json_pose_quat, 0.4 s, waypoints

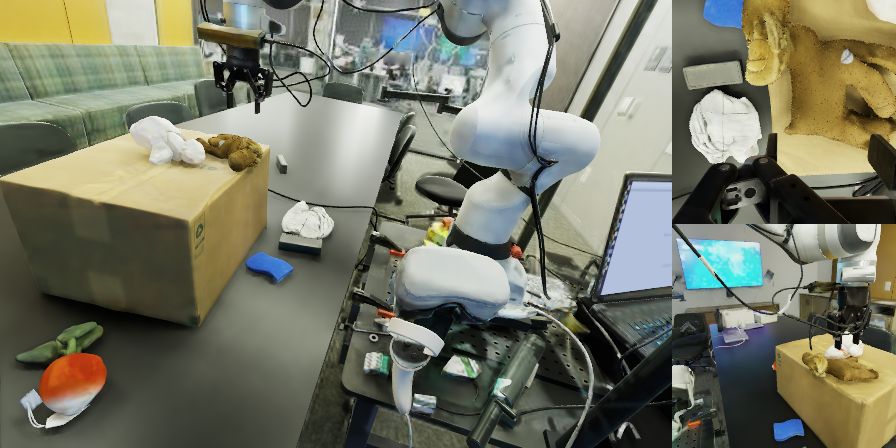R 610 -92 381, -1 -2 -100, 100 9 -1, 68. Camera 179 664 566, 17 -86 -49, -95 -28 15
{"arm": {"position": [0.610, -0.092, 0.381], "rotation": [0.003, 0.674, 0.739, -0.012], "gripper": 0.068}}

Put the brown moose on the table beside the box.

{"arm": {"position": [0.617, -0.085, 0.288], "rotation": [0.001, 0.670, 0.743, 0.002]}}
